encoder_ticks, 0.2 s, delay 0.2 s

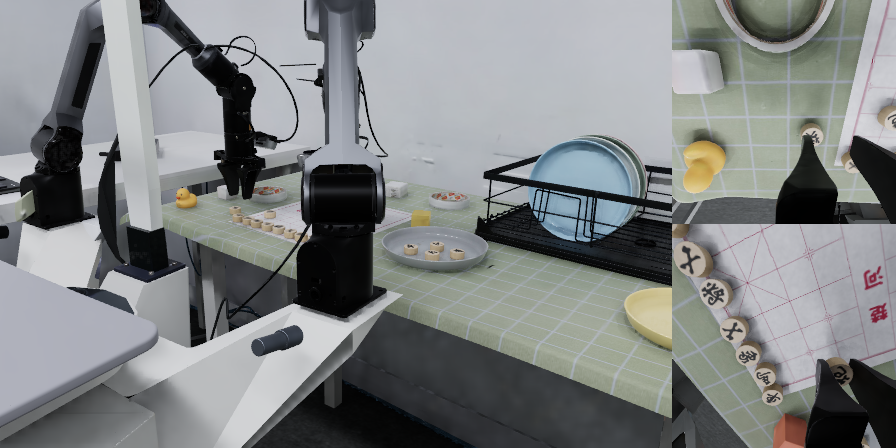R joints 36 124 -83 -1 52 -23, 340 -69 42, 0 0 -100, 85 -53 0, 24. L joints -14 114 -68 0 47 -12, 344 197 49, -1 0 -100, -12 -99 0, 37. Camera -567 -676 372, 79 54 -30, 57 -82 0
2457,3462,1099,2032,2643,1784,24,1886,3346,1276,2042,2582,1907,37

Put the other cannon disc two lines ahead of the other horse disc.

2488,3473,1106,2030,2618,1825,16,1908,3346,1304,2038,2549,1876,38
